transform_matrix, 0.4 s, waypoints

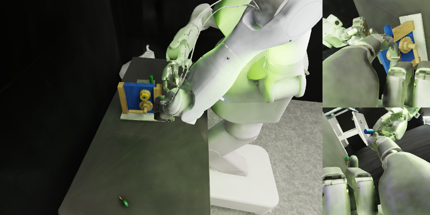R 334 44 261, -37 93 -4, -40 -12 91, 32, tips -51 -70 199, -49 -110 198, -29 -73 101, -9 -76 96, 11 -84 87. L 349 185 285, -36 -60 -72, 89 1 -45, 0, tips -37 92 188, -40 100 188, -23 80 98, -2 81 92, 15 86 84. Camera 364 727 826, 4 -70 -72, -100 -5 0
right matrix: -0.839 -0.401 -0.369 0.334 -0.349 -0.124 0.929 0.044 -0.418 0.908 -0.036 0.261; gripper: 0.032; thumb: -0.051 -0.070 0.199; index: -0.049 -0.110 0.198; middle: -0.029 -0.073 0.101; ring: -0.009 -0.076 0.096; little: 0.011 -0.084 0.087
left matrix: -0.276 0.892 -0.358 0.349 0.800 0.006 -0.600 0.185 -0.533 -0.452 -0.715 0.285; gripper: 0.000; thumb: -0.037 0.092 0.188; index: -0.040 0.100 0.188; middle: -0.023 0.080 0.098; ring: -0.002 0.081 0.092; little: 0.015 0.086 0.084

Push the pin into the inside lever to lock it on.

right matrix: -0.754 -0.400 -0.521 0.350 -0.424 -0.310 0.851 0.140 -0.502 0.863 0.064 0.264; gripper: 0.031; index: -0.049 -0.111 0.198
left matrix: -0.275 0.892 -0.358 0.349 0.799 0.006 -0.601 0.185 -0.534 -0.452 -0.715 0.285
